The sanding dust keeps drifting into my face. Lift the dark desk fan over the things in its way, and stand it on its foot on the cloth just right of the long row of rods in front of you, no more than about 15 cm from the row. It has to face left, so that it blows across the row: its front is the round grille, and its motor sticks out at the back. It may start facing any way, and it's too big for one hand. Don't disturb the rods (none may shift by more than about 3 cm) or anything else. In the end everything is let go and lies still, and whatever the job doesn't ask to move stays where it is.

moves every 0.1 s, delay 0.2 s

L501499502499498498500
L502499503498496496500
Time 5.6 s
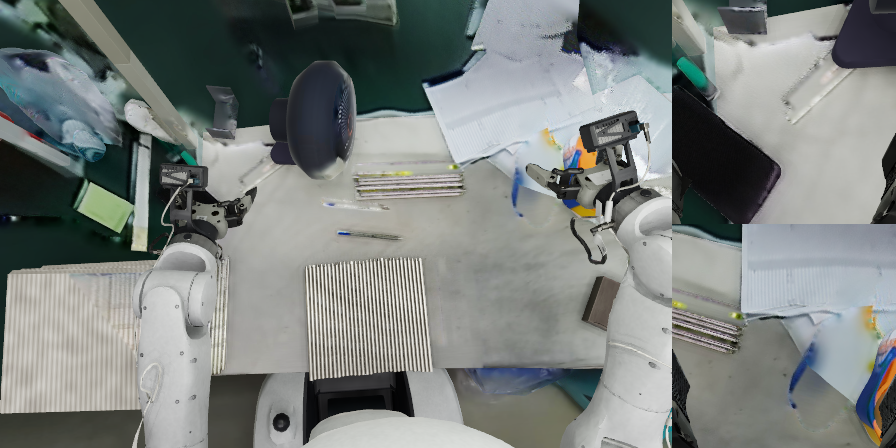C581 R586670306474560575595501531121e590662187 L442694299506556583600499494121e442658168

L505496508496492491500
L506495511494489487500
L509493516494488486500
L510493518493488486500
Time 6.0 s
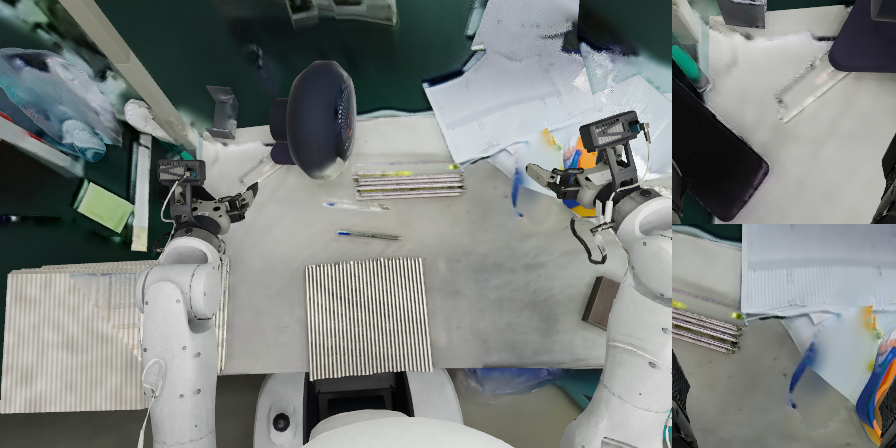C581 R586670306474560575595501531121e590662187 L444694301504561579599488505121e446659172

L513492520493488485500
L513491521494488485500
L513493520494488486500
L513494519493488486500
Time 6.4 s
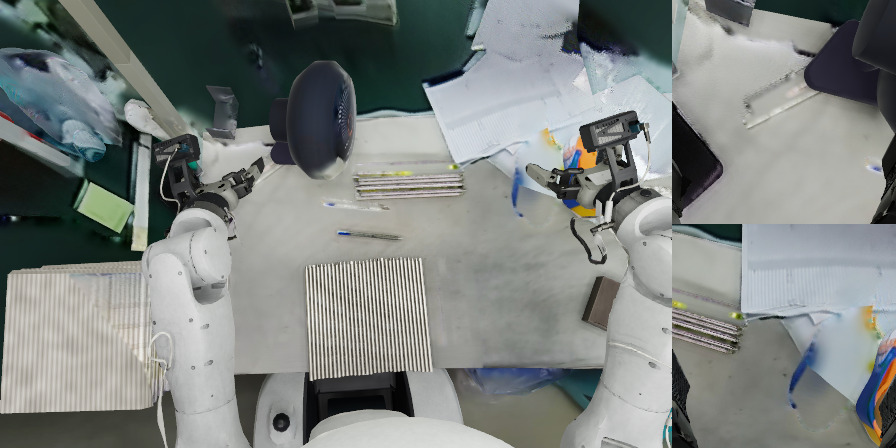C581 R586670306474560575595501531121e590662187 L448692308503569573592469525121e455659184

L513495518493488486500
L512495518494488486500e503494528
L512496517493488486500e498494527
L512497517493489486500
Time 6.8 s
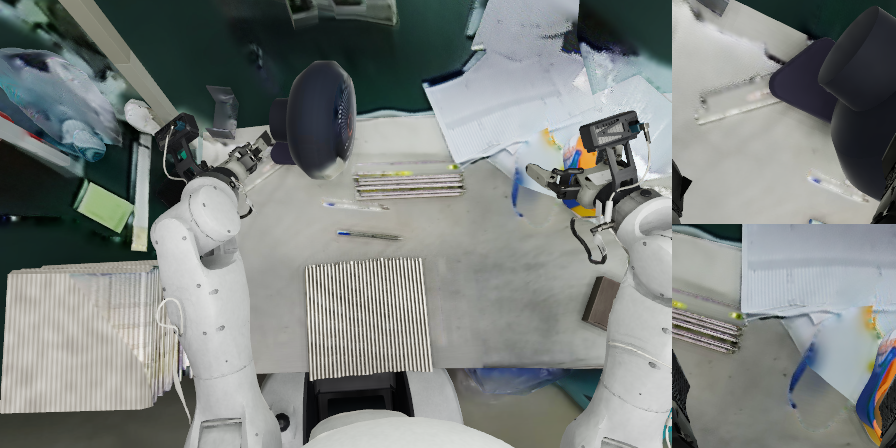C581 R586670306474560575595501531121e590662187 L453690315505575566577455545121e461657196

L514496517494489486500
L513498515493488486500
L513499515493488486500e503490524
L513500515493488486500e503489523
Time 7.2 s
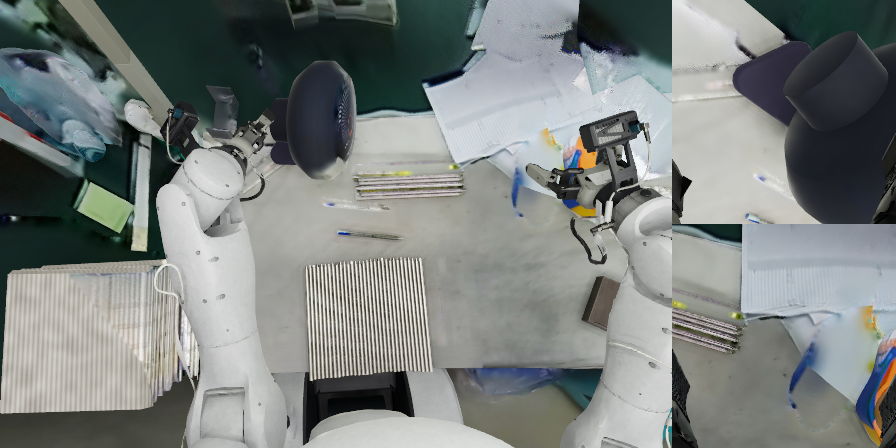C581 R586670306474560575595501531121e590662187 L458690320510580559558447562121e463654206

L506500509496494492500
L506499508497494492500
L507501507495492490500
L508500508496493491500
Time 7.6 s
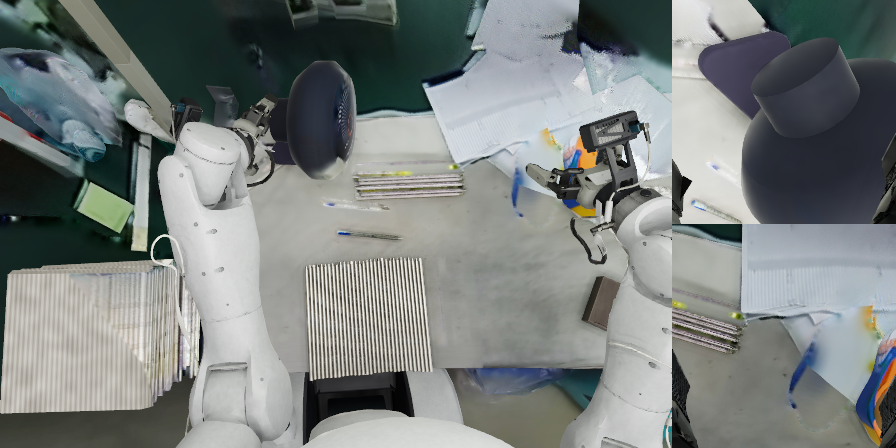C581 R586670306474560575595501531121e590662187 L461690324515583554541445573121e464650213

L506500507496493491500
L505501505495492490500
L505500505495492491500
L505500505495491490500
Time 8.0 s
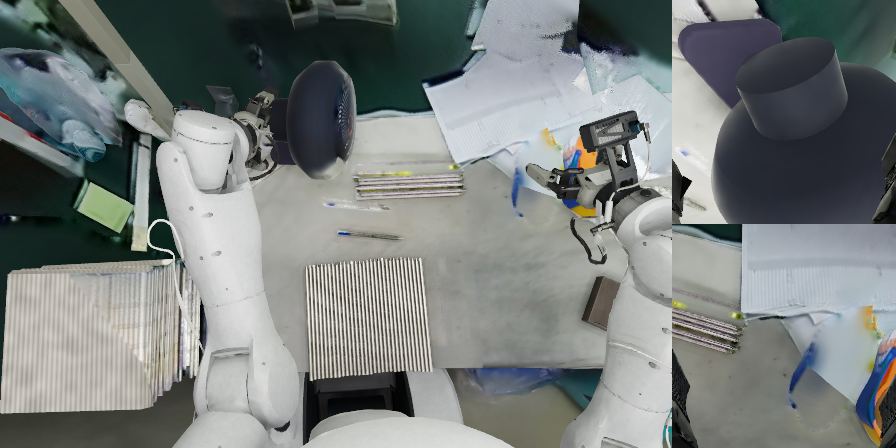C581 R586670306474560575595501531121e590662187 L464691327521584550525446580121e467647218

L506500505494489488500
L504501504495492490500e518484514
L506499503497495492500
L501499502499497497500
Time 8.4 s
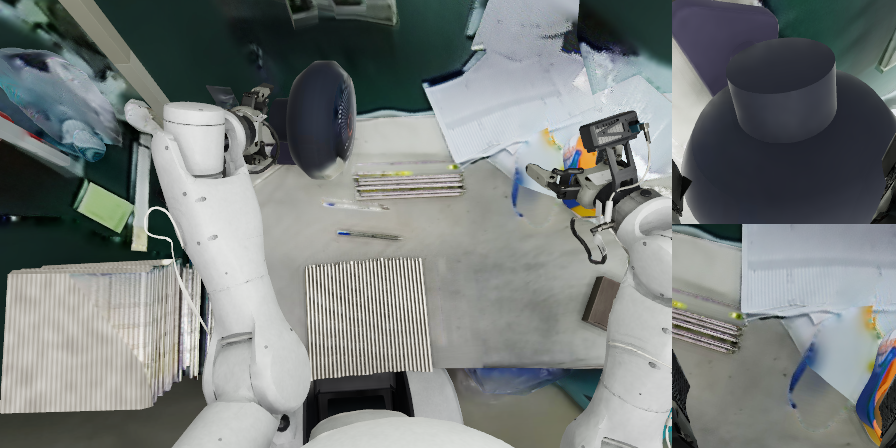C581 R586670306474560575595501531121e590662187 L466691328526585546507450587121e471643222

hold
hold
hold
hold
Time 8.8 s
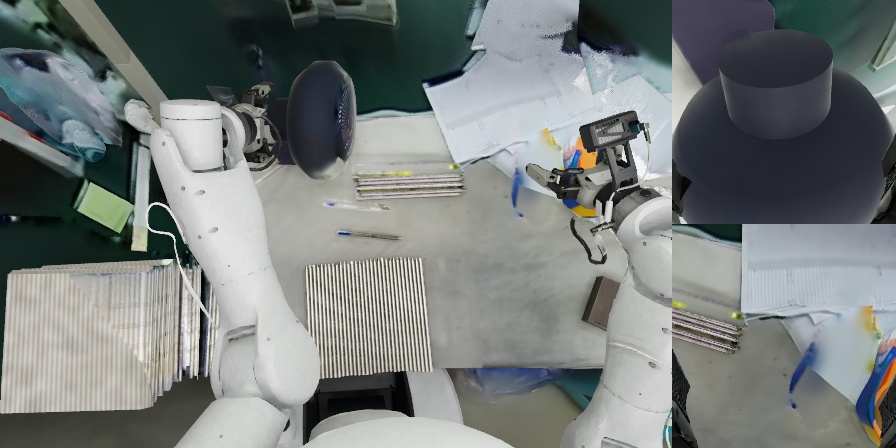C581 R586670306474560575595501531121e590662187 L466691329527584546503451587121e473640224

L503507503
L506515506
L510521508
L510521509
L508516507499499499500
L507512506
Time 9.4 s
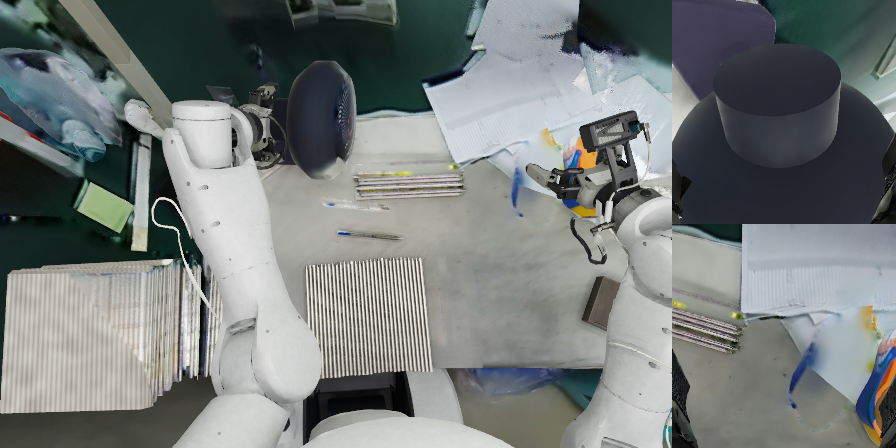C581 R586670306474560575595501531121e590662187 L468698332527584547503451587121e473639226

L507510506
L507510504
L505508504
L503506503
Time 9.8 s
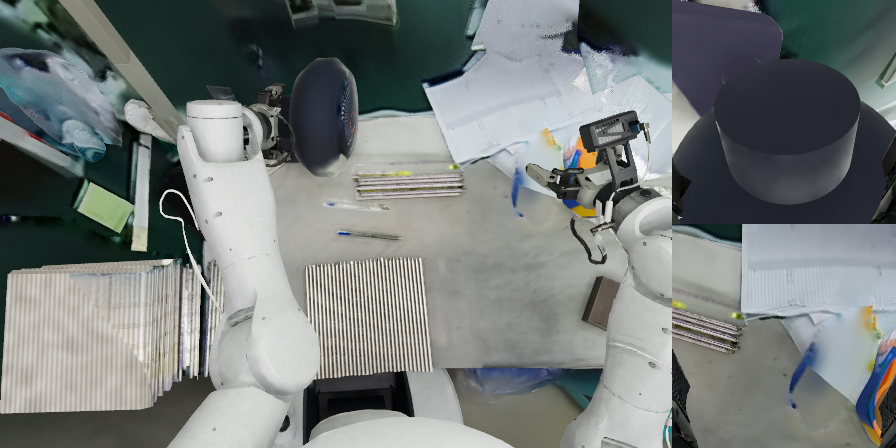C581 R586670306474560575595501531121e590662187 L471703334527585546503451587121e473637228

L503505503
L503505504
L504506504
L504505502
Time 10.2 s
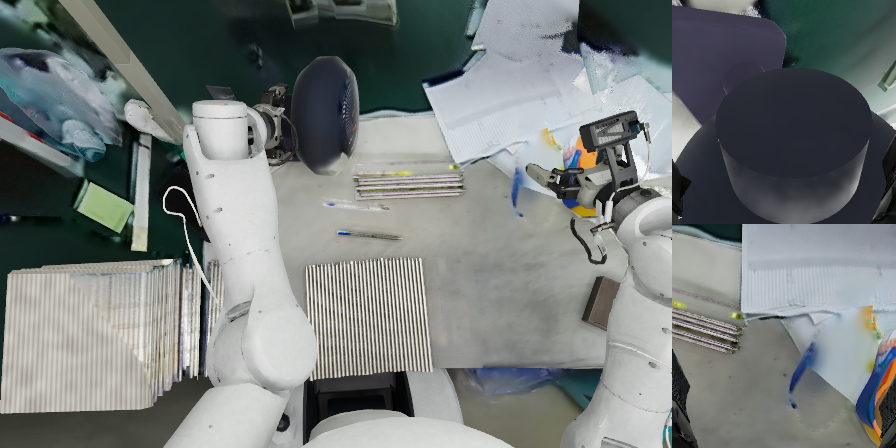C581 R586670306474560575595501531121e590662187 L471705335526585546502451587121e472636229

L503503500500500499460
L502503499500500499460
L503503498499500499460
L503503497499501499460
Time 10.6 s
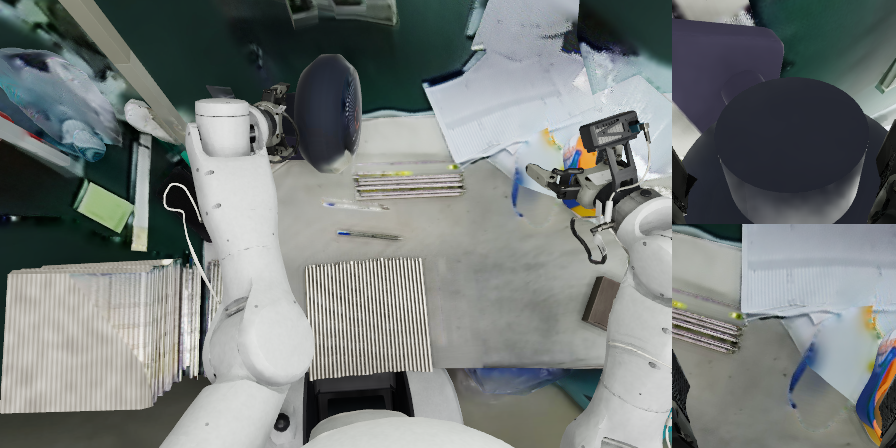C581 R586670306474560575595501531121e590662187 L471706337526584547502450587099e471635230

L503503497499501499463e497503498
L501501499500500500478
L500500500500500500492
hold
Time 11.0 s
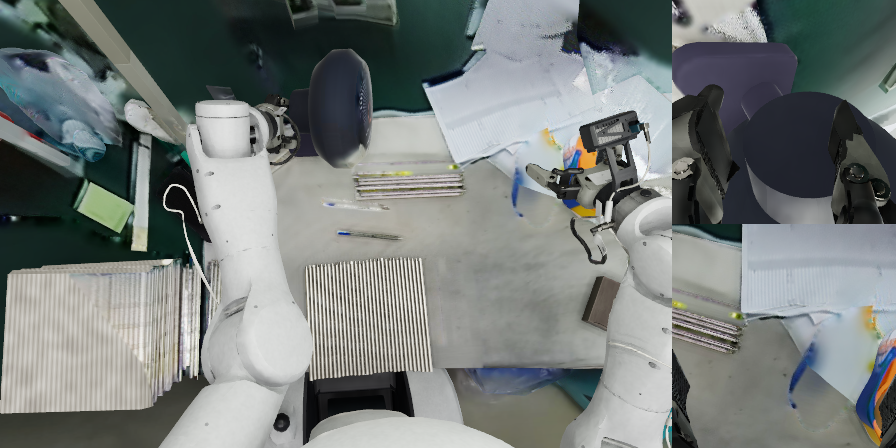C581 R586670306474560575595501531121e590662187 L472707336527585546502451587052e471636230

hold
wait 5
R495502501500499500500 L501500500501501501500
R490504502500497500500 L501500500
R478509505500494499490 L500500500502502501504
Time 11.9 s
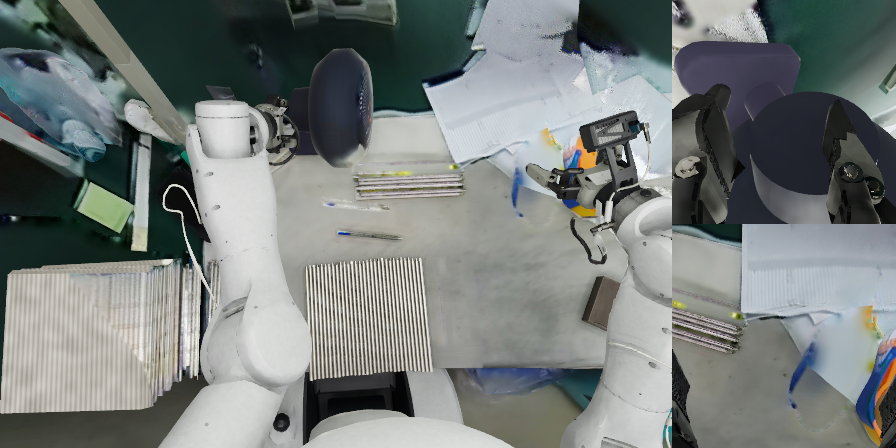C581 R586670306474560575595501532121e590662187 L472707336527584547502451587051e471636230

R470513507500491499490 L499500500502502501500
R477509504499493500493
R478510504499495499487 L497501500502501502505
R472512507500493498488 L496501500503502503505
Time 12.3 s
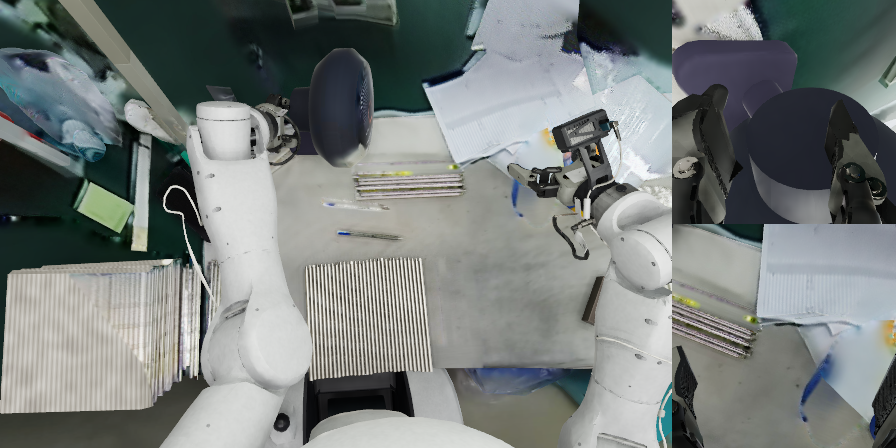C581 R577674308468561572591500540112e589662189 L473706336528583548505449586054e471637229

R464515507500491499492 L497502499502502503500
R465515507499492499485 L498502500502502502506
R465516507499492500486 L497501500503503502506e493507495
R466514508500492500491 L496502500503503503500e492509494
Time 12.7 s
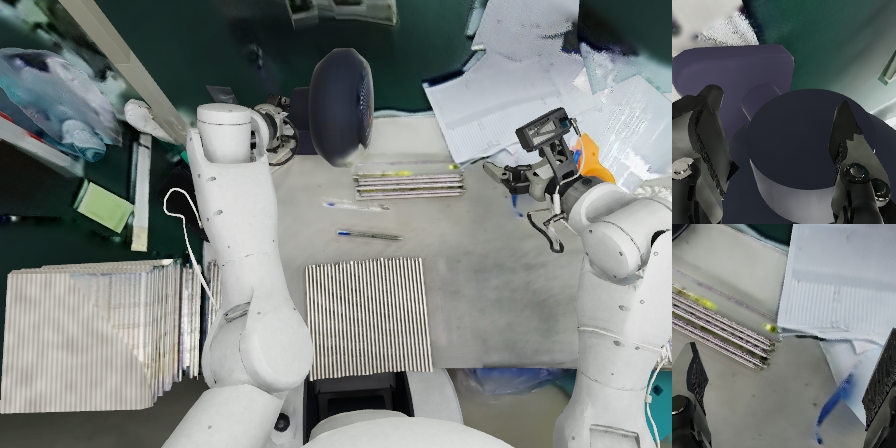C581 R565680311463562569587498549096e588662192 L472706337527582550509446583060e470638228

R467515507500491499484 L495503500503503504506
R466515507500491499486 L496501502504503504505
R471514507499492499490 L496501502503502503500
R470514507499491499484 L497501502503503503505
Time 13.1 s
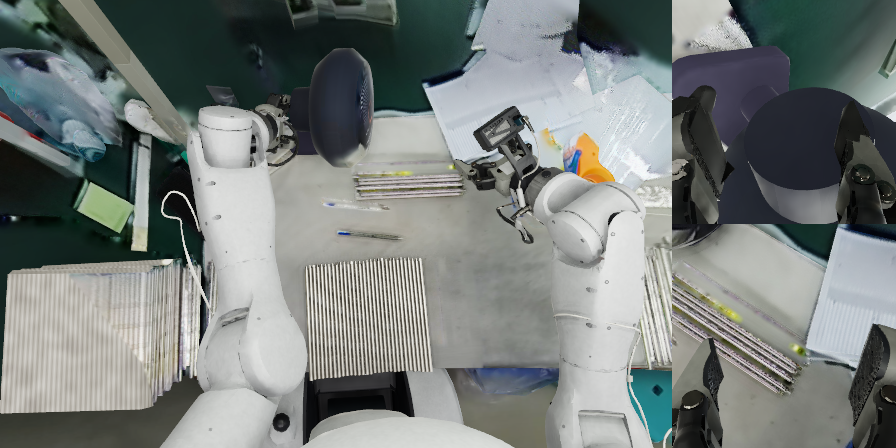C581 R552686313455563564580497559075e586662197 L472706338527580554515441580068e469640227

R469515508500490499485 L497500504505504504505
R474513506500492499490 L498502502504503503500e491506496
R474513506499492499485 L499501502503503503500e490506496
R470515508499490498486 L499501504504505504500
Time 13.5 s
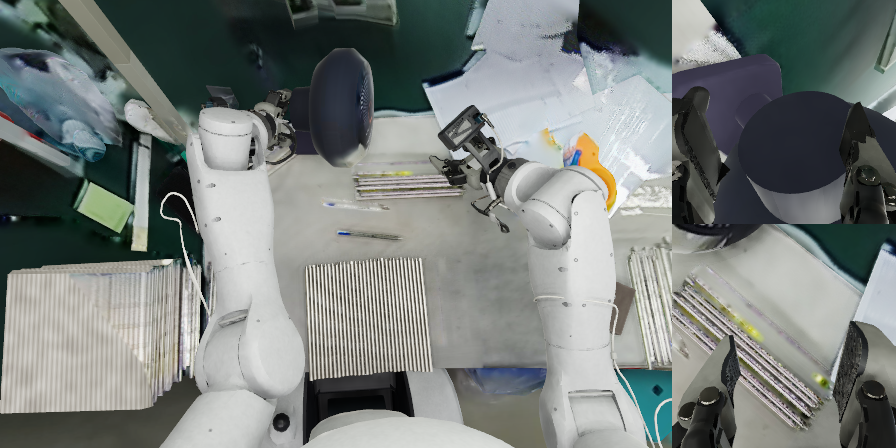C581 R541692316449564557572496569060e584662203 L471705340527577557520437575073e467641226

R477511506500493499491 L499501504503503503500
R477511506500492499487 L500501504503503503505
R475515506499490499489 L501498507505504504505
R481511506499493499493e505493518 L500499505503503503500
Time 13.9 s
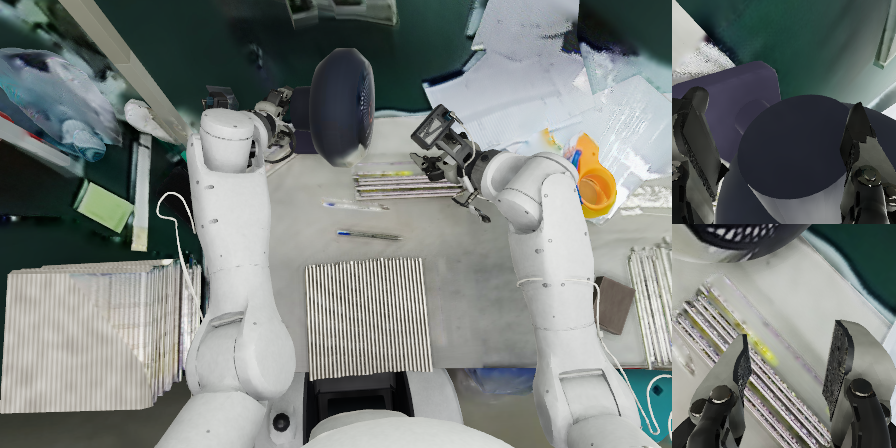C581 R532697318444566551564495577043e583660209 L471705341527575560526434571074e465642226

R485509505500494499491e507492518 L500500504502502502500e489503500
R487511505500492498492 L500499505503503502500e488503500
R487510504500492498494 L497502503503503504500
R489507505500493498500 L498502503502502503500
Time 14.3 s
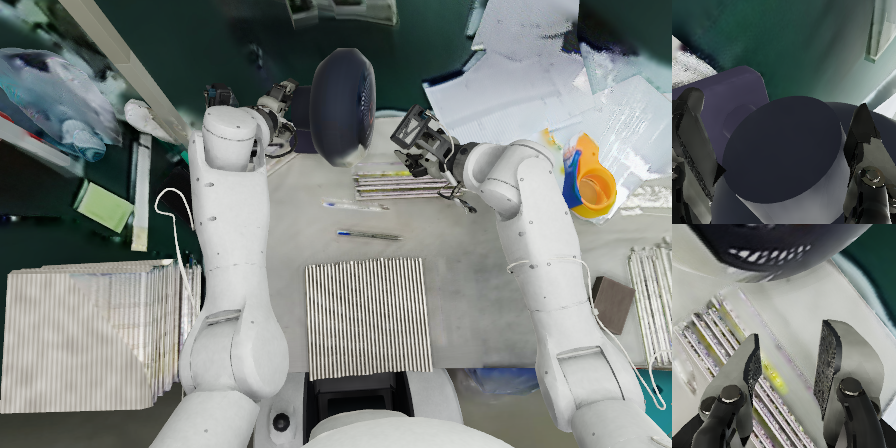C581 R524702320439567543555495584030e583658216 L472703344528573563531431565077e463642226

R490506503500494499500e506491517 L499501504502501502500
R492505503500495499500e508490516 L498500505502501502500
R498505502500496498500 L498500503502501502500
R497504502500496499500 L498500503
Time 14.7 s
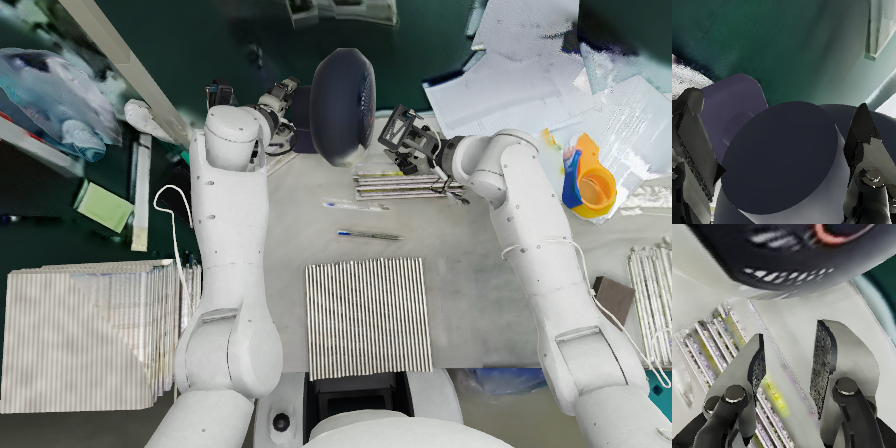C581 R520705321437568538547494588028e583655222 L473703346528571564535430562077e461642227

R495504502500496499500 L499500503501501502500e491501501
R495504502499496499500 L499499504502502502500e490501501
R495501502e507491511 L496501502501501503500
R497501502500498500500e510491510 L498501501501500501500
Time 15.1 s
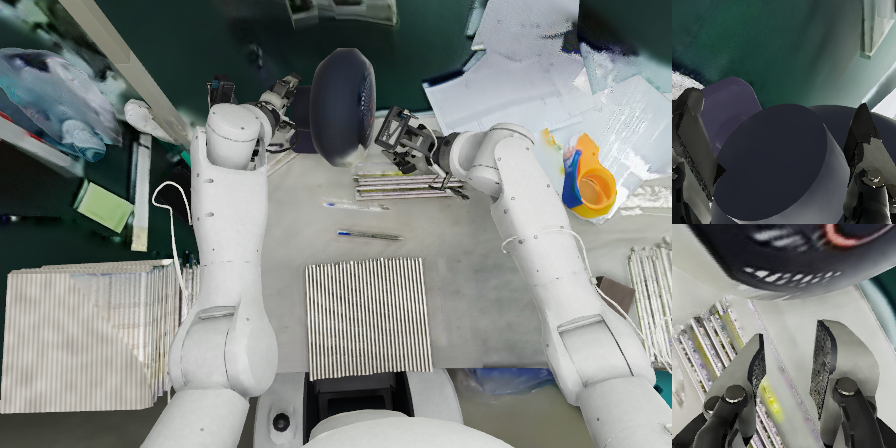C581 R519707321436569534542494591028e585653226 L473702347528570566537429560077e459642227

R501503501501498498500 L499500502
R502503501 L498501501
L498501500
L497501500
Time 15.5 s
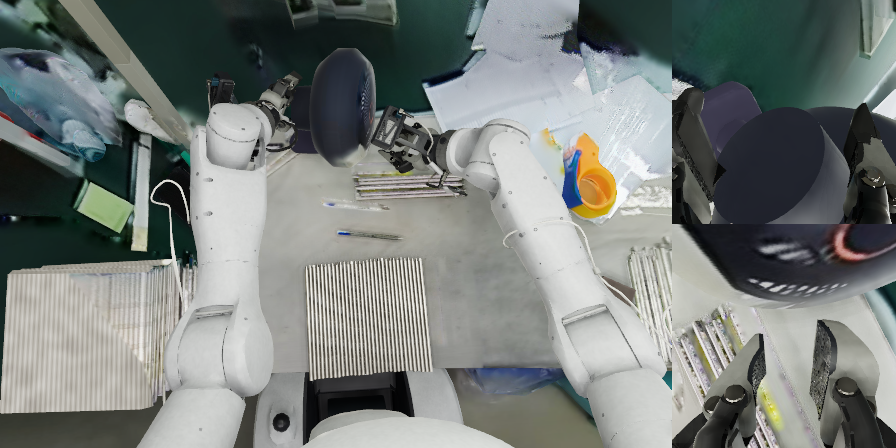C581 R518707322435569533540494591028e586651228 L473702348528570566538429559077e458642227

L497501500
L497501500
L497501500
L498501500
L498500500
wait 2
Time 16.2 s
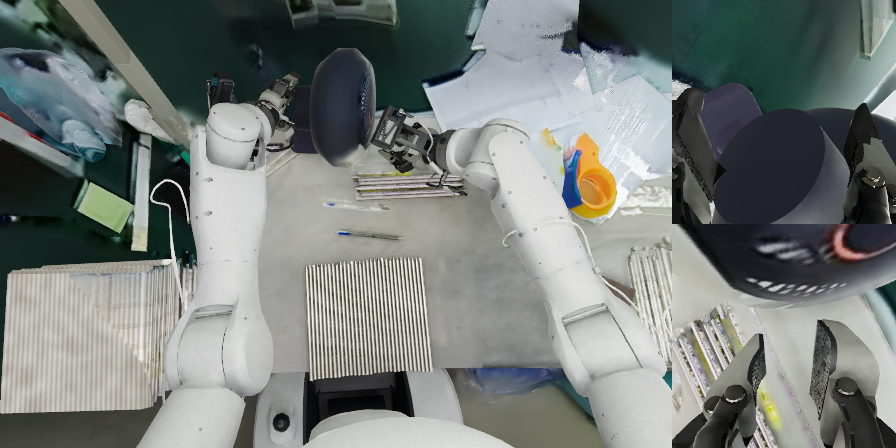C581 R518707322435569533540494591028e586650229 L473702348528570566538429559077e458641228

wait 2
R496500502 L502501502
R493500505 L505501504500501501500
R487499504 L507500504
R486498502 L507499502
R488499500e500495507 L506499500
R491500501e502494507 L506499500
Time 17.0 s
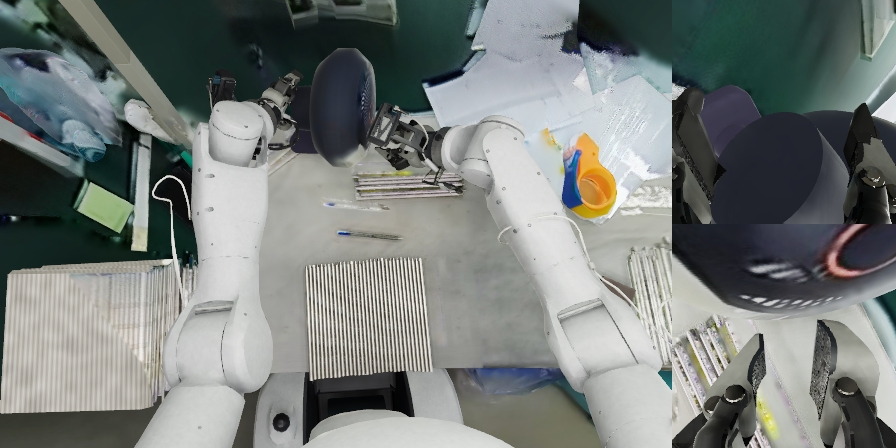C581 R515707323436569533540494591028e584649230 L474703349527570566539429559077e459641229

R495501501 L506499500
R494500501 L507500499
R493499500 L505500499e496502499
R491499500 L507500499e496502499
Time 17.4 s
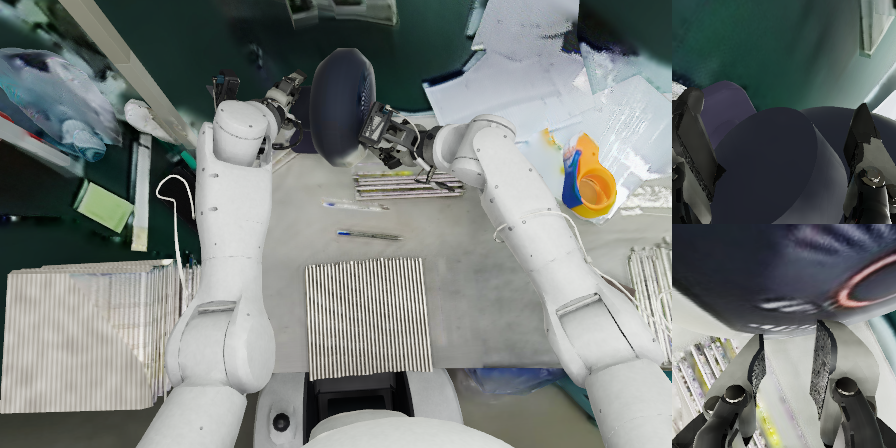C581 R512707324436569533540494591028e584648232 L475702349527570566539429559078e459641229

R489498500 L509500499
R488497500 L510500498
R488495499e499496505 L510500498
R489495498e500497504 L511500498
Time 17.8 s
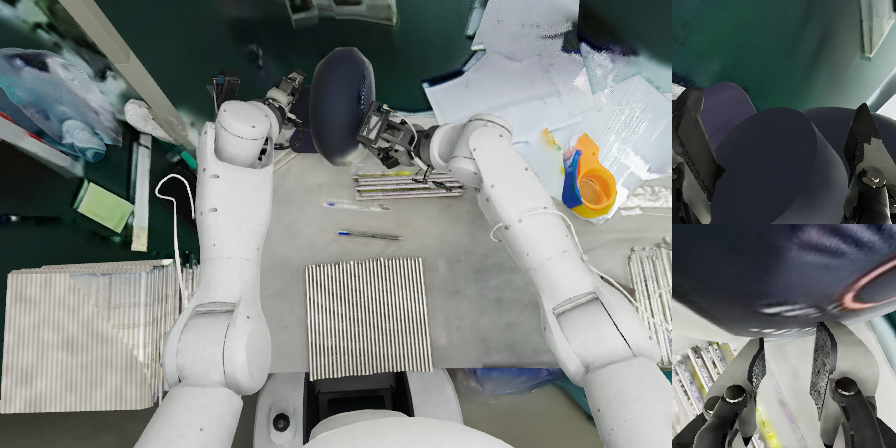C581 R512708324437570534541493591028e583648233 L475702349526570567539430559078e458641228

R491495498 L512500498
R491494499 L512500498
R491494499 L512500498
R491494499 L512500498
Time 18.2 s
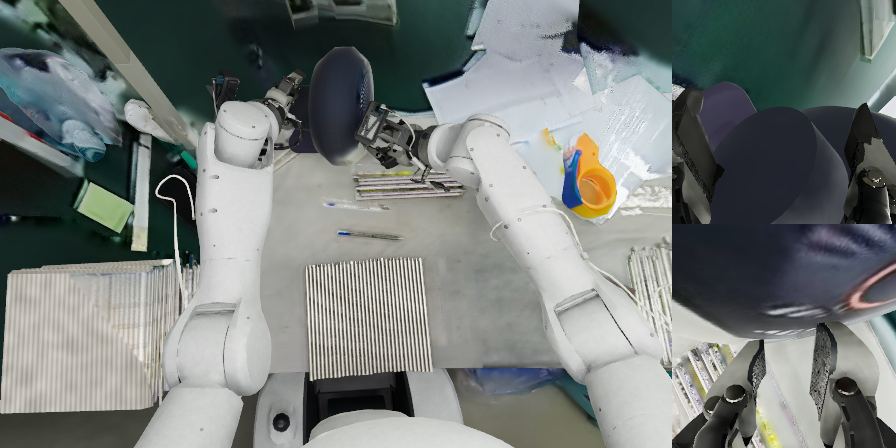C581 R512709324437570533541494591028e583648233 L475702349525570567539430559078e458641228

R491494499 L512500498
R491494499 L512500498
R491494499 L512500498
R491494499 L512500498
R491494499 L512500498
R491494499 L512500498
R491494499 L512500498
R487492497 L512498497499503498500
R483491495 L513496496499504498500
R478489488 L510494493500507498500
R473489482500500503500 L507493492501509498500
R472489480500500504500 L507495491501510498500
R474490482501500504500 L509496492500510498500
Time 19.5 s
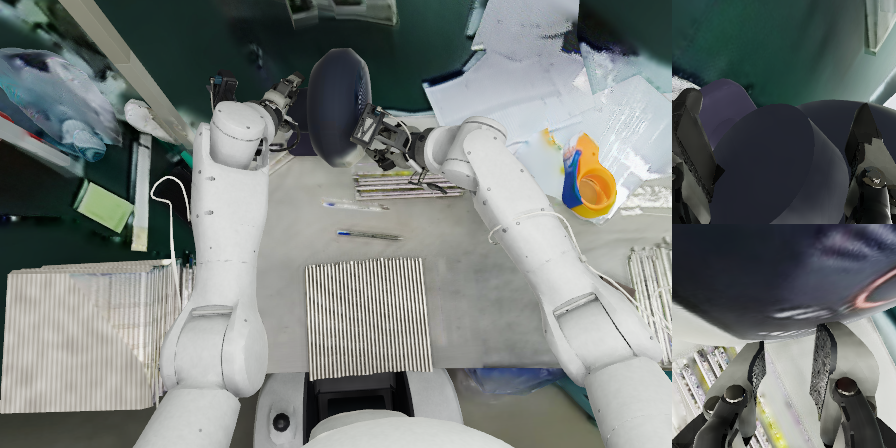C581 R509708321439572534543493590028e584649231 L473702346529571565543430557079e456642227

R476491484501499504500 L510497493500508498500
R479491487501499504500 L511497494500507498500
R481491490501499503500 L513497495500506498500
R482491491501499503500 L513497495500506498500
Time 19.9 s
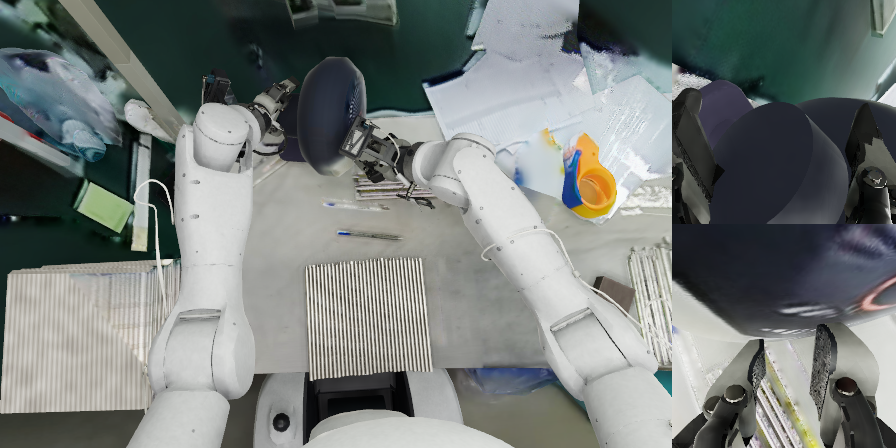C581 R505708316439571536545493589028e584652227 L471702344534571562547430554079e452643226

R482491491501499503500 L513497495500506498500
R481491491500499503500 L513497495500506498500
R482491491500498503500 L513498495500505497500
R482490491501498504500 L513498495500505497500
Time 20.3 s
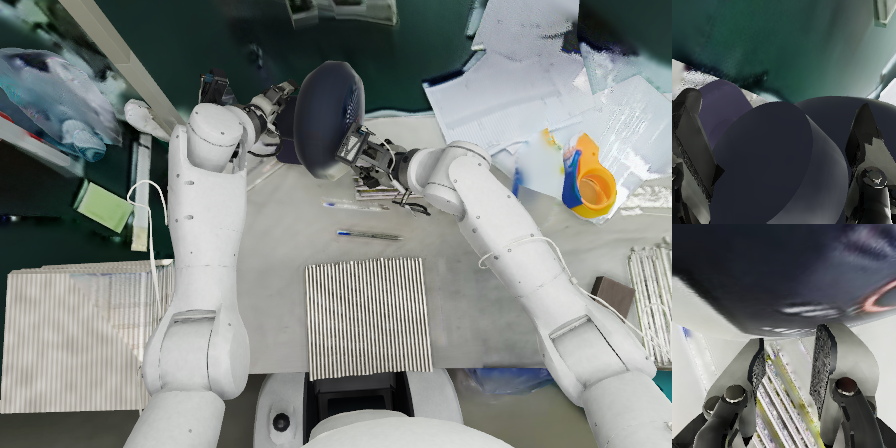C581 R504708314440571536546493589028e584653225 L471701343536571561550430551079e451644226

R483491493501499504500 L514498496499504497500
R485491496501499503500 L515498497499503498500
R486491497501498503500 L515497497500503498500
R486491497501498503500 L515497497500503498500
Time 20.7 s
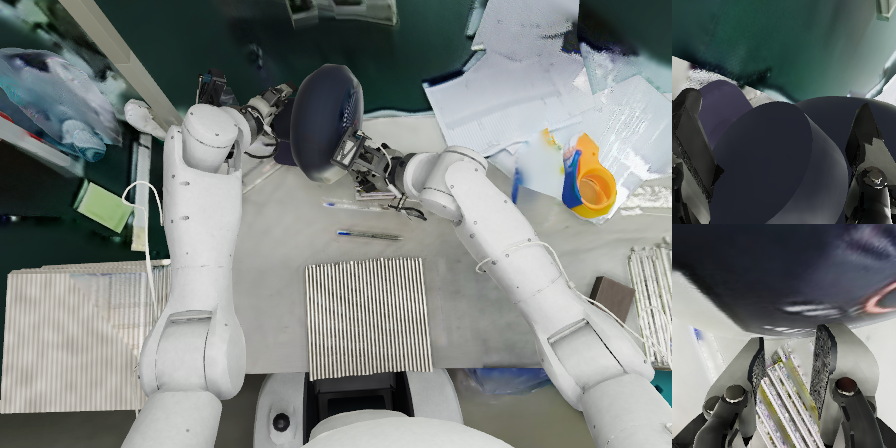C581 R502708313440571536546494589028e584654224 L470701342537571560551430551080e450644226

R486491497501498503500 L515498497500503497500
R487491497501498503500 L516498498500503497500
R487491498501498503500 L516498498500503497500
R487490498501498503500 L515498498499503497500
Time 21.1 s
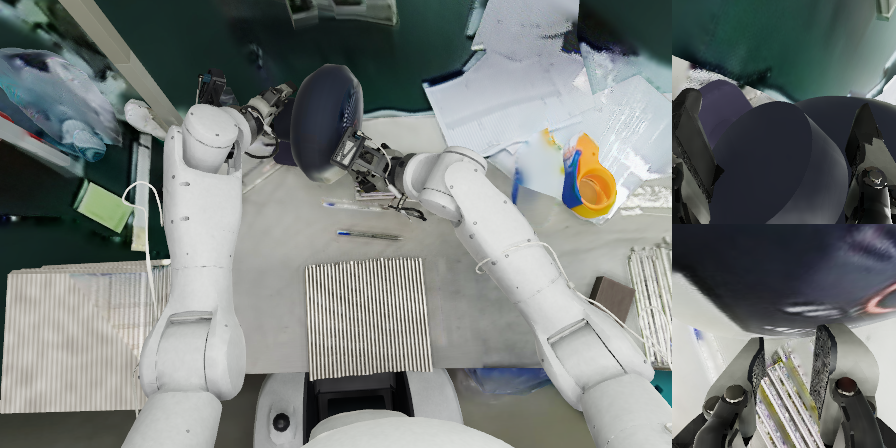C581 R502708312440571536546493589028e584654224 L470701342537571560551430550080e450644226

R487490498501498503500 L515498497499503497500
R487491498501498503500 L515498497499503497500
R487491498501498503500 L515498497500503497500
R487491498501498503500 L515498497500503497500
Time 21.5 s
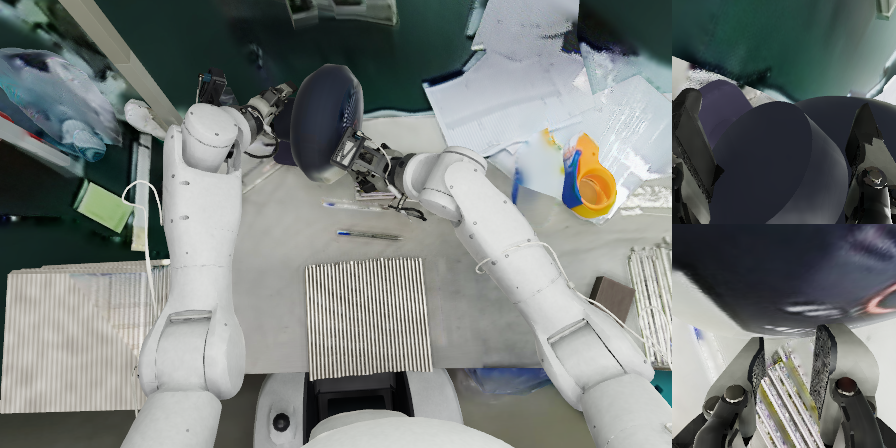C581 R502708312440571536546493589028e584654224 L470701342538571560551430550080e450644226

R487490498501499503500 L515498497500502497500
R485490495501499503500 L515498496499504497500
R483490492501499503500 L514498494499506498500
R476490484501500504500 L512498490499510498500
R471490478501500504500 L511498487500514498500
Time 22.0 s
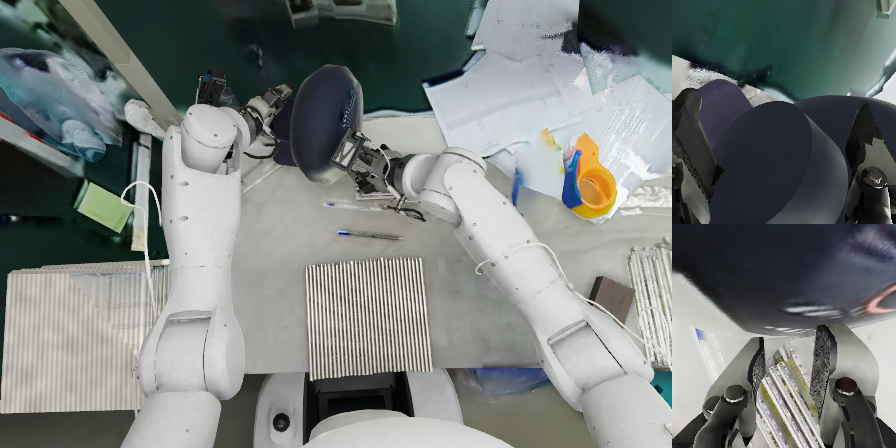C581 R502708311440571537546493588028e583654223 L470701342539571559552430549080e448644226

R466490472501500504500 L509499483499516498500
R465489471501501504500 L509500481498516497500
R464488470501501504500 L511501479498517497500
R464487470501501504500 L512501478498517498500
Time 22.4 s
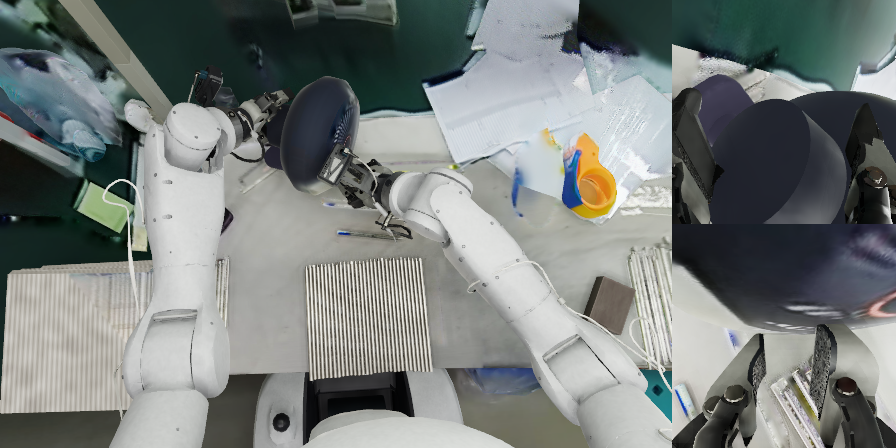C581 R495709303442572539550493586028e582657218 L468700337549570552560430539080e444643226

R466487471501501504500 L515502476498518498500
R468486472501501505500 L517502475498518497500
R470486474502501505500 L520503474497518497500
R473485477502501504500 L521503474496517498500
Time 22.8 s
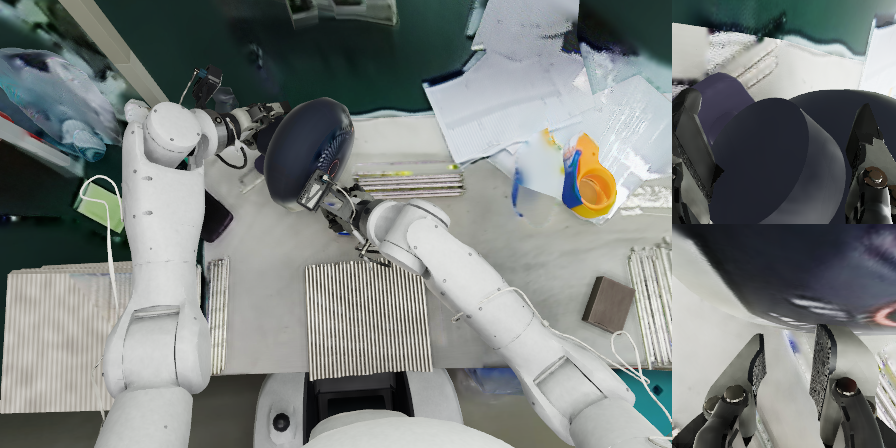C581 R488710291444572541553494585028e580660211 L467700331558570542567430525080e439641228

R478484487502501504500 L520503479496512497500
R481484491502501505500 L519503480497510497500
R483484492502502504500 L520503479497511497500
R483484492502501504500 L521503478497512497500
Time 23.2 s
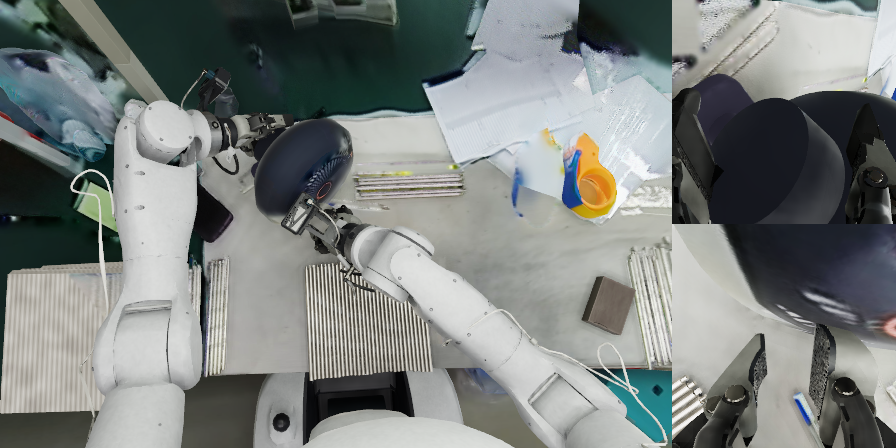C581 R483710283445572541555494584027e578662206 L469700326563571533570430516081e437639229

R485484497503501504500 L519504481496509497500
R488484500503501504500 L518505482496507497500
R488485501503501504500 L517505482496508498500
R488485501503501504500 L517506481496508498500e497499500
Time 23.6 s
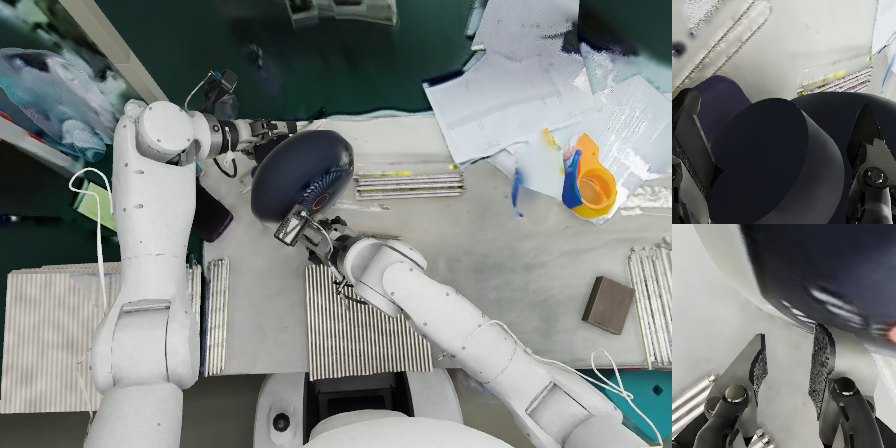C581 R480710279445572542555494583026e577662204 L470699323565570528571430509081e436639229

R489485502503502504500 L516506481495507498500e496499500
R491486503503502504500 L514510483495507499500
R493487504503502504500 L513511484496507498500
R493487505503501503500 L513509486496505498500
